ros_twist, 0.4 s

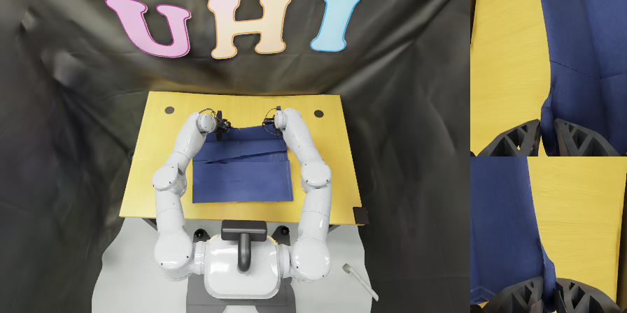R 713 -173 137, 53 8 -84, 84 4 54, 9. L 684 76 120, 44 -47 -76, -87 -1 -50, 10. Camera -94 22 1266, 47 1 -88, 3 -100 1

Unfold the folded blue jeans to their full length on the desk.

right_twist: {linear: {x: 0.011, y: 0.002, z: -0.030}, angular: {x: 0.01, y: -0.02, z: -0.02}}
right_gripper: {position: 0.000}
left_twist: {linear: {x: 0.011, y: -0.001, z: -0.032}, angular: {x: 0.00, y: -0.03, z: -0.01}}
left_gripper: {position: 0.000}
